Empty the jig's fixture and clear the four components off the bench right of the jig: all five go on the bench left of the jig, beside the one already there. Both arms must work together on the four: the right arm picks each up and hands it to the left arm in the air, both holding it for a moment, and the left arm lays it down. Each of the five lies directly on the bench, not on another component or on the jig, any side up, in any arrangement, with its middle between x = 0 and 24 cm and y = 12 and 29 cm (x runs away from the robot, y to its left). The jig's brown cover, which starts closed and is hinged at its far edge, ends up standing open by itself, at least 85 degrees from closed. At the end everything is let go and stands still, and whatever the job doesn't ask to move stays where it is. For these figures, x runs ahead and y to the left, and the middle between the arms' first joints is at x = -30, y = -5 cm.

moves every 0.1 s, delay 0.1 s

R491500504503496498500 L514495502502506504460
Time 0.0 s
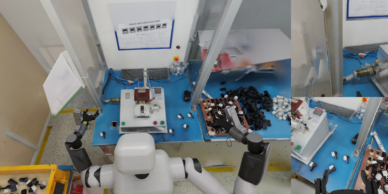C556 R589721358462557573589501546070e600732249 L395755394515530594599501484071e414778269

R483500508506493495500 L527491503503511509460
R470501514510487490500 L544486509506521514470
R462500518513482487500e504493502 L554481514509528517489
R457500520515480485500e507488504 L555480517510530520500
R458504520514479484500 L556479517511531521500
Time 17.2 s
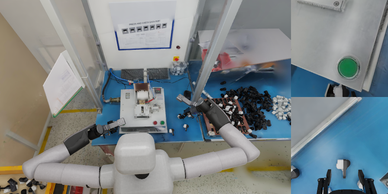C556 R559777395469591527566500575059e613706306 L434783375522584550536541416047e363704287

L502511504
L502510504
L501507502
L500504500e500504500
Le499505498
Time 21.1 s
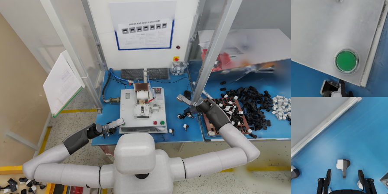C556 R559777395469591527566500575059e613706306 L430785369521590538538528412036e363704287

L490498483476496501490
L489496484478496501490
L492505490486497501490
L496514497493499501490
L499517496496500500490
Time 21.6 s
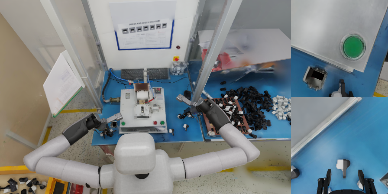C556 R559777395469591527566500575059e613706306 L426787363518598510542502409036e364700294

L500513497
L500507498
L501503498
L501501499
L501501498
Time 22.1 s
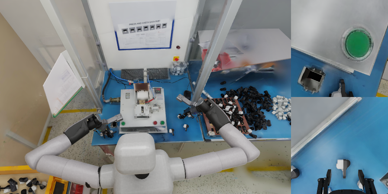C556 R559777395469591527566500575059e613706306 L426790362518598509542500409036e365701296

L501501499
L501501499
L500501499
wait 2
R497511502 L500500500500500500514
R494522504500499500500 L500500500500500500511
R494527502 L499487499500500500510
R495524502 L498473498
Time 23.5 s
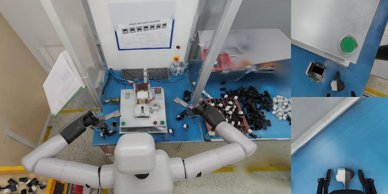C556 R556789397469591527566500575059e611705312 L425776361519598508542499409046e364698292

hold
hold
hold
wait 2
R500500500500500500460 L501492501502501497524
R500500500500500500460 L503485501504503495524
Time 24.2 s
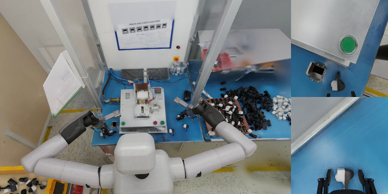C556 R556789398469591527566500575047e611705312 L425775361520598509541500409054e364699290

R500500500500499500460 L512477502509506490516
R500500500500499500466 L520472502512508486500
R500500500500500500466 L527472503514509483500
R500500499500500500466 L531473504515510482500
R502486498 L535476501514511481500
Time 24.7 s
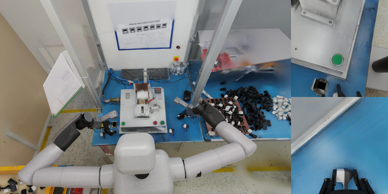C556 R556789398469591527565500576035e612705310 L436762363545586524529511405070e362705279

R503472497500500501490 L535478500514511482500
R491454491499501514490 L536481499513510482500
R479445484498501527490 L536483498512510482500
R470448479498501533490 L536485497511510482500
R464455475498501534490 L535485497511509483500
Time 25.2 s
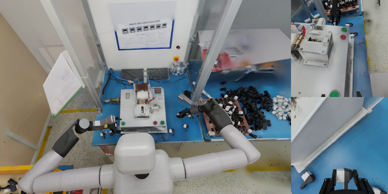C556 R548769391442578523562523575035e614708301 L455751364575559531517529406070e362709274

R460462471496501534490 L535486496511509483500
R458465471495501534490 L535486495511510483500
R456469471493500533490 L533488495510510483500
R455471470492499533490 L532489496509510484500
R454472471491498533490 L533490496510510484500
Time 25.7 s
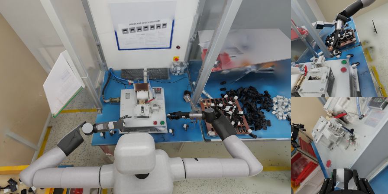C556 R525749378407531519535561571035e615713293 L472741362593526526513545412070e362707283

R453474471490498533490 L534490495510510484500e505503543
R452473471489497531490 L535492494510510483500e509510547
R452473470489496530490 L536490496511510482500
R461477475492497522490 L539495498508509486500
R469484478494497515490 L541496501506507490500
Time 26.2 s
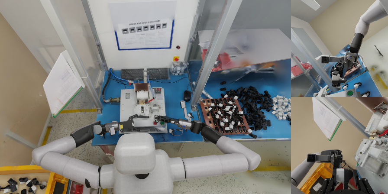C556 R503734366403481516495579560035e614710299 L489735360599493513515558420070e367708304

R484490487497498508490 L532498500503504495500
R494499493 L523499500e510510517
L516499502e506508510
L515498501
L509499500
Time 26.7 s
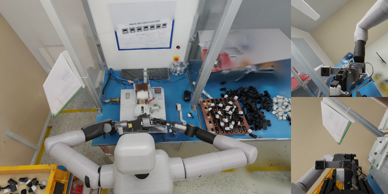C556 R499731363404475515488580559035e613709305 L501733361599488509515560421070e373712316

Re499495502 L503500500
Re499495502
R499498500
hold
hold
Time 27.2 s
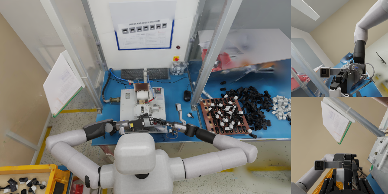C556 R499731363404475515488580558035e613708305 L502733361599488509514560421070e373712317

hold
hold
hold
hold
L500500500500500500460
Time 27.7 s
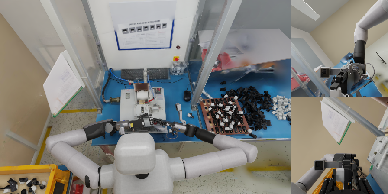C556 R499731363404475515488580558035e613708305 L502733361599488509514560421070e373712317

L500500500500500500460
L500500500500500500460
L500500500500500500460
L500500500500500500460
L500500500500500500460
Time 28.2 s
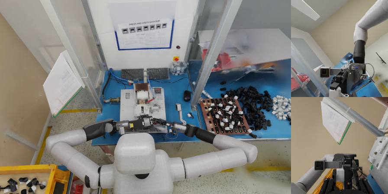C556 R499731363404475515488580558035e613708305 L502733361599488509514560421051e373712317

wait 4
R500500500500500500536
R500500500500500500536
R510503499500500500531 L486502499499500501490
R520505497500501500513 L472503498499500502490
R532510501505498494500 L454509501495496510490
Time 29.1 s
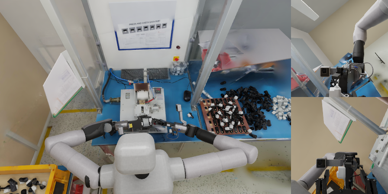C556 R502732361404475514487580558069e614709303 L497734360599490508513559421051e371711311

R538513502511493488500 L443513503492493518490
R538514511516490483500 L438514508492491522490
R534516514519487480500 L438514511492491524490e487499438
R529518515520485479500 L439516513490491525490e493504451
R527519515520484479500 L439515515490490525490
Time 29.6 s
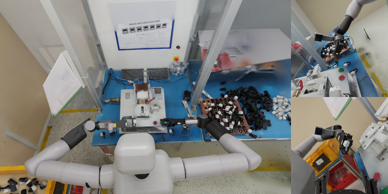C556 R518742362401505488494565576069e614709301 L468745363593533518501547412051e363707288

R526521514520485478500 L439518517490491525490
R525522513520486477500 L439520518490492526490
R522519510518488480500 L440524519489492527490
R519516509516489483500 L441525518488492527490
R520520506517489482500 L444528518487493527490
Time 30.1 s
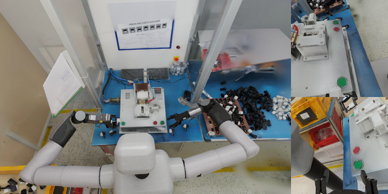C556 R530754365416546473492540591069e612701309 L437759371563575518496526404051e362705285

R525524505521489478500e499489497 L445531518487493527490
R522524502521490479500 L450538515486493526490e507493536
R519524499520490480500 L453544513486493526490e510494540
R514527497519491482500 L471549507489495520490
R510529495519492483500 L485551503492497514490
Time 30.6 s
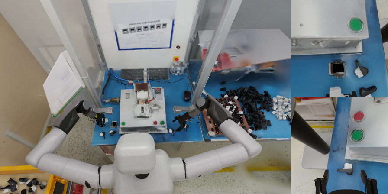C556 R542769366448583482484511598069e612698308 L413778380522597505501505400051e366702300

R502526494513494488500 L494539498495498507490
R495520496508495493500 L498524497497499503490
R497512499504498496500 L499510499
R499504498 L499504499
L499501499
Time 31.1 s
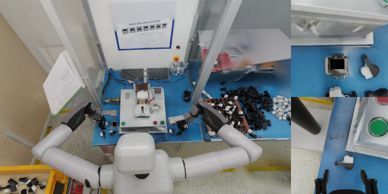C556 R543777364461592491478500598069e613700305 L412789379516599501502500400051e368703307

L499501499
L499501499
L499501499
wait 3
R496511500 L500500500500500500514
R492522499499499501500 L499500500500500500511
R492526495 L499487500500500500510
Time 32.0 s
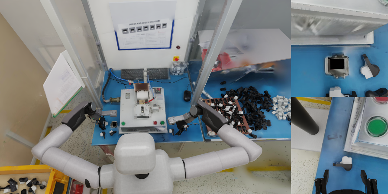C556 R541781365459591492478499598069e612699306 L412789379515599500503500400059e368702306

R495525496 L498473500
R496519497 L498463503
R497514497 L498462504e500482494
R499507499 L499476503e501486497
R500503499 L500490502
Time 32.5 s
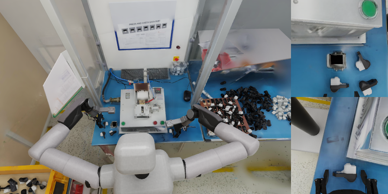C556 R539789364460591490478500597069e610697311 L410776380515599501503500400061e368698304

L502499500
L502499500
L502499500
L502499500
hold
hold
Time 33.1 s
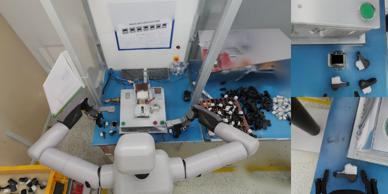C556 R539789364460591490477500597069e610697311 L410776379515599501503500400061e368697304

hold
hold
R500500500500500500460 L502492499502501496500
R500500500500500500460 L504485499504502494500
R500500500500500500460 L513477499507503489500
R500500500500500500460 L524473497510504484500
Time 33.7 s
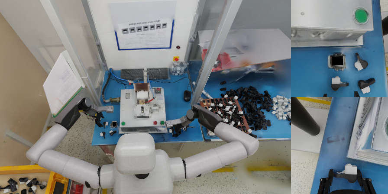C556 R539789364460591490477500597050e610697311 L413771379524597504500504400061e366698299

R500500500500500500460 L532473495512504482500
R500500500500500500460 L536475493513504481500e493509470
R502486501 L540477492513505481500
R503472501499501501490 L540480491512505481500
R499454505493508511490 L541481490511506481500
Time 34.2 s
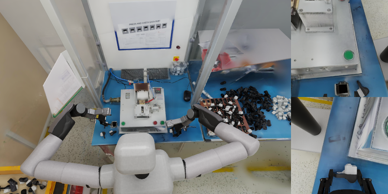C556 R540785363460591489478502598050e611698309 L432758376556580520497527404061e363702287

R495443506486514521490 L541482489511505481500
R491443510483518525490 L541483489510505481500
R485448509482519527490 L542483488509506481500
R478456506480518527490 L541485488509506481500
R474461503479518527490 L541485487509506480500
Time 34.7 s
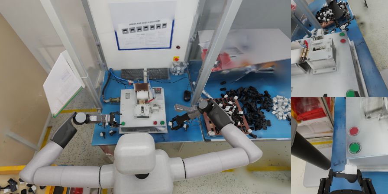C556 R532757365420558482499528596050e613703303 L454747371582551526500546411061e362706283

R469468500479517526490 L541486487508506480500
R465471497479517527490 L541486488507507481500
R460476493478515527490 L542486489506508482500
R458478491478514527490 L542486490507507481500e504510530
R455480490479513525490 L542488492507507482500e507515535
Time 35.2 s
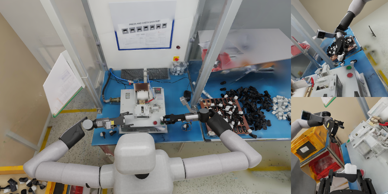C556 R513740366400507499504563578050e614708301 L474737366597515521509558419061e364708292

R454479489479512525490 L543489493506507482500
R462482488484508519490 L543493498505506487500
R471486488488505512490 L543497501504504491500
R484491493493502506490 L533498502502502496500
R494497494498499502490 L523500500
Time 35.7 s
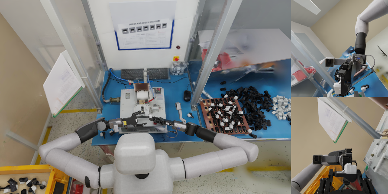C556 R497731364404479516493579560050e613705306 L494733365599492513515561422061e369713309

R499499498 L516499502
L514499501e506508509
L508500501e503507504
L503500500
hold
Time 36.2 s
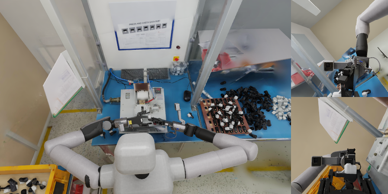C556 R497731363404479516493579560050e613705307 L499733366599492513515561422061e371715314

hold
hold
L500501499501500500460
L500501499501500500460
L500500500500500500460
L500499501500500500465
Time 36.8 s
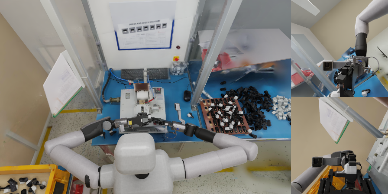C556 R497731363404478516492579561050e613705307 L499733366599493513515562423036e372716314

L500499501500500500466
L500499501500500499466
hold
hold
hold
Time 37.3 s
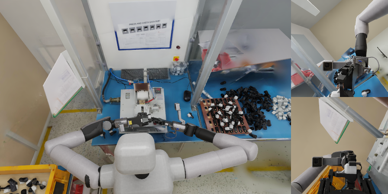C556 R497731363404478516492579561050e613705307 L499733366599492513515562423036e372716314

hold
R500501500500500500520
R500501500500500500520
R511503498500500500518 L485501498499499502490
R522504497500501500505 L471505494498499504490
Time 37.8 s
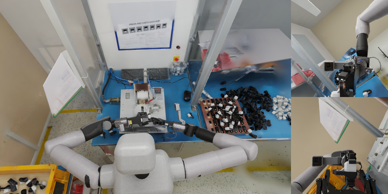C556 R497732362403479514492579561068e613707304 L498733366599493513515561422036e370714310

R536510501504497494500 L453511498492496514490
R543516501508492488500 L443517501486494522490
R546520508513489482500 L437517506485492526490
R543524509516485478500 L438521508484492527490
R542526511517484475500 L439521508485492527490
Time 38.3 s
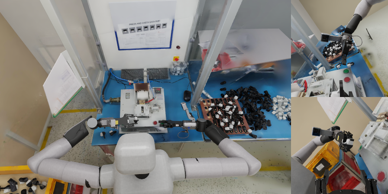C556 R517743360400504494498570571069e615713295 L471744367592534519502544410036e363708291

R541527511517485473500 L438522510486492526490
R541524512516489474500 L436524509486491526490
R541521512515491476500 L435526508486490526490e500502496
R532513510511494483500 L435526505487489525490e500503498
R522507508508497489500 L435528502487488525490
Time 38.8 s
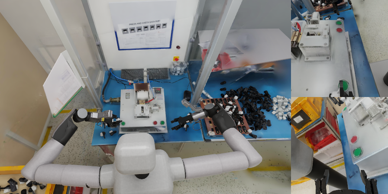C556 R537756363415549480508549587069e614706300 L438757371562577517502520402036e362706286

R529511508510498486500 L435530499487488525490
R539514511514497481500 L436529499488489524490
R549516515518499477500e497464488 L438535496488488524490
R552515517519500477500e493450486 L441538494489487524490
R552519515518502476500 L459544493490490519490
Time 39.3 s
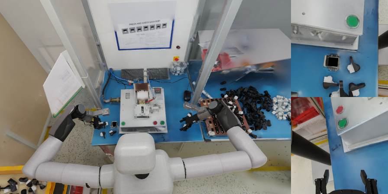C556 R556766368436577492518525595069e613696297 L405774371518598508519505402036e363706289

R549525512517504477500 L475549494491493515490
R530526506512503483500 L489540494494497509490
R512523503508501488500 L497525495497499503490
R501514501503500494500e502506498 L499511498
R499504499e503507498 L499505497
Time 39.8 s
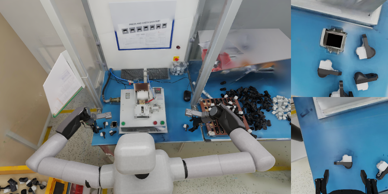C556 R570778371461592510526501597069e611684293 L399789370505600503525501403036e364707294

R497499501 L500502497
R499499501 L500502497
L500502497
L500502497
L500501498
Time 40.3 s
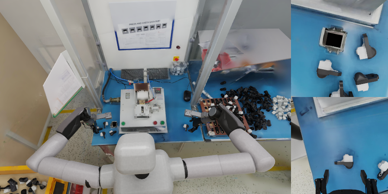C556 R570778371461591510526501597069e611686293 L399789370504600502525501403036e364707294

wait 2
R495510502501497500500 L500500499499500500514
R491520503501495500500 L500500499499500500511
R489525502500497501500 L500483501500500500509
R491524501 L499466501
R494519500 L498462505
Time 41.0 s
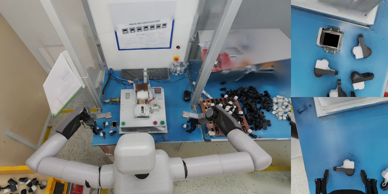C556 R566786372460591509521500598069e613692295 L399784368505600499526498403045e364705294

R495514500 L498467505
R498507501 L499482502
R500503501 L498491503
hold
hold
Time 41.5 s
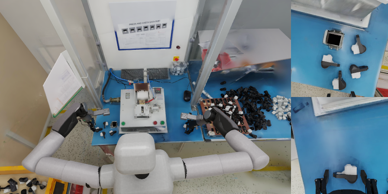C556 R565789372460591509521500598069e614696296 L398776369505600501526500403045e364700293

hold
hold
R500500500500500500460 L503492500502502497512
R500500500500500500460 L506484501505503494512
R500500500500500500460 L519478501509505488509
R500500500500500500460 L531475502513507483500
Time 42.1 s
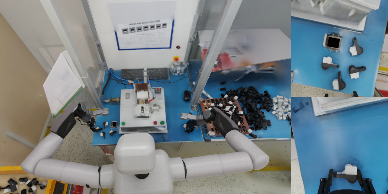C556 R565789372460591509521500598050e614696296 L402771369514599507521503402057e363702288

R500500500500500500460 L540477501515508481500
R500500500500500500460 L544480500515508481500
R502485500 L547483498514508482500
R504470499499500502490 L547485498513507482500
R490455496495503512490 L548485496513508482500
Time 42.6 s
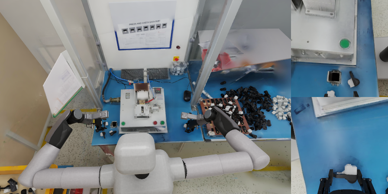C556 R565784372458590508521501598050e613694296 L425761370549584526511523403057e362707277

R475449494490506522490 L547486495513508481500
R462453493488507527490 L547486494512508481500
R452459493487508529490 L546486494511508482500
R446466491486508530490 L546485493511509482500
R445468490486507529490 L546485493510509481500
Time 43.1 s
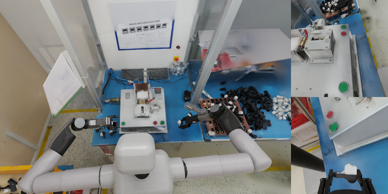C556 R545761368421561500526534590050e613695294 L450751368577555533508542410057e362709274

R444470489486507530490 L545484492510509481500
R444470490486508530490e501513505 L544484492510509482500
R445470489485508530490 L544483492510510482500
R445470488484507530490 L545483492510510482500
R445469489485507530490 L544485494509510483500
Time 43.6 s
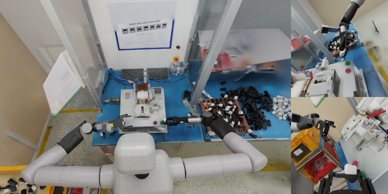C556 R517744366401511505511566574050e614704296 L472739365595518526512557419057e363708286

R445466489486507530490 L544485494509510483500e509512547
R456471489489504523490 L545490498508508486500e512518548
R466476490492502517490 L546492501506506488500
R482486495496501509490 L538497502503504494500
R493495496498500503490 L528499502501502498500
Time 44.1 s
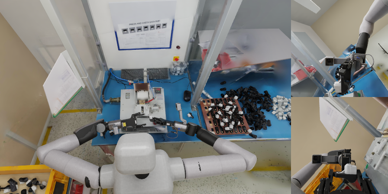C556 R497731362404477514491577563050e614717299 L494733364599493515516563424057e368712307

L519500503
L516499502
L509500501
L503500500
hold
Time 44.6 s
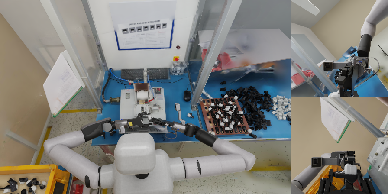C556 R497731362404477515491578562050e614718299 L500733365599492515516563424057e371713314

hold
L500500501501500500460
L500500501501500500460
L500500500500500500460
L500499500500500500466
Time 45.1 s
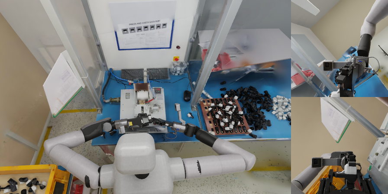C556 R497731362404477515491578562050e614718299 L500733365599493515516563424036e372713314

L500499500500500500466
L500499500500500500466
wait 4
R500500500500500500514
R500500500500500500509
R511502498500500500507 L486501498500500501490
